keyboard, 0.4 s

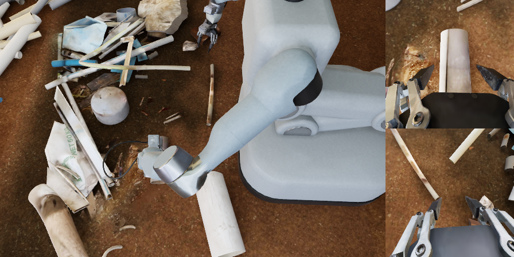R 59 1205 1191, -24 92 -32, -83 -2 56, 61. L -144 1274 617, -1 87 50, 100 -1 2, 97. Camera 1304, 0 86 51, 100 0 0

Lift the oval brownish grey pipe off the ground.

R> d20 f4 s33 i1 q14 l1 x6 L> d1 f9 w5 x40
